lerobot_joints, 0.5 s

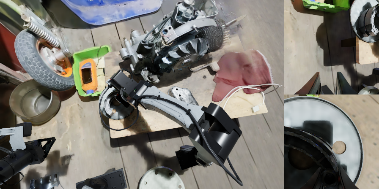R joints 35 108 73 -31 -1 0, 355 27 56, 33 25 -91, 59 -81 -1, 20. L joints 46 81 69 -79 34 48, 227 326 174, 40 -40 -83, -12 -92 38, 20. Camera 144 1 750, 26 -7 -96, -28 -96 0
{"right_j1.pos": 35.3, "right_j2.pos": 108.3, "right_j3.pos": 73.5, "right_j4.pos": -30.7, "right_j5.pos": -0.9, "right_j6.pos": -0.1, "right_grip.pos": 20, "left_j1.pos": 45.5, "left_j2.pos": 80.6, "left_j3.pos": 69.1, "left_j4.pos": -78.9, "left_j5.pos": 34.3, "left_j6.pos": 48.0, "left_grip.pos": 21}

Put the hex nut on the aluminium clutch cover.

{"right_j1.pos": 35.3, "right_j2.pos": 108.5, "right_j3.pos": 73.3, "right_j4.pos": -30.4, "right_j5.pos": -1.1, "right_j6.pos": -0.1, "right_grip.pos": 63, "left_j1.pos": 45.5, "left_j2.pos": 80.6, "left_j3.pos": 69.1, "left_j4.pos": -78.9, "left_j5.pos": 34.3, "left_j6.pos": 48.0, "left_grip.pos": 21}
